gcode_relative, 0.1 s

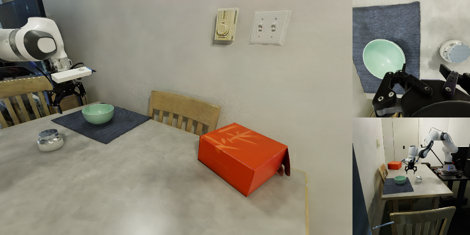R 654 317 119, 7 -1 -100, -100 -1 -7, 87. Camera 313 -445 414, 77 49 -41, 55 -83 3

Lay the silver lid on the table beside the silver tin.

G91 G1 X-12.3 Y-3.5 Z-1.4 A0.0 B0.7 C0.0 S87.6
